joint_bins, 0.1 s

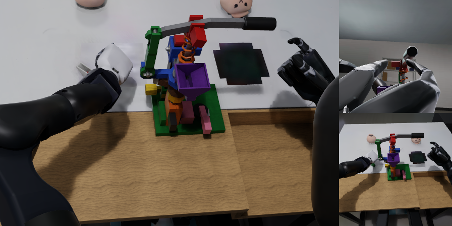R joints -32 -36 26 3 81 -4 12, 485 -161 313, -3 79 61, 100 -1 6, 29, tips -4 95 168, -4 143 185, -16 93 120, -33 96 122, -55 97 120. L joints -74 38 -98 22 26 19 -8, 610 188 63, 30 36 -88, 77 -63 1, 38, tips 0 108 159, -1 168 168, 8 104 106, 27 105 107, 46 109 110. Camera 3 195 849, 53 -16 -83, -9 -99 13

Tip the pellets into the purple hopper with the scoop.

128 128 128 128 128 128 128 104 128 128 128 128 128 128 128 128 128 128 128 128 128 128 128 128 128 128 128 128 128 129 125 128 128 128 128 128 128 128 128 128 128 128 128 128 128 128
